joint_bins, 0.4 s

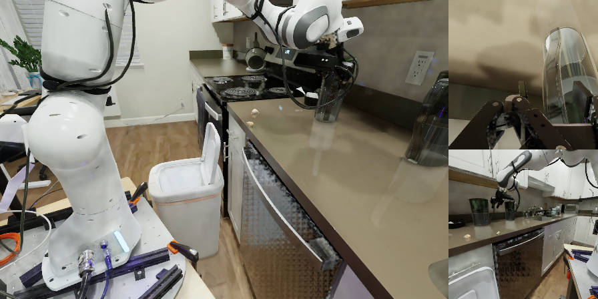R joints -11 22 1 -95 6 151 -8, 792 -128 177, 56 -4 -83, 9 100 1, 54. Camera -15 -499 349, 55 69 -48, 78 -62 0

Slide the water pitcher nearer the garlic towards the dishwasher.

128 128 128 128 128 128 128 156
